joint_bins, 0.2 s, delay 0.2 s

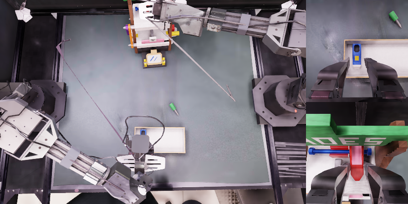R joints -20 27 -16 -38 66 77, 302 -4 172, 61 6 -79, 9 -100 -1, 22. L joints -35 34 -9 28 86 -133, -158 67 79, 58 -2 -81, -4 -100 0, 27. Camera -160 30 802, 21 0 -98, -2 -100 0

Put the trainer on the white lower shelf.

128 128 127 128 128 127 0 128 129 129 128 127 127 130
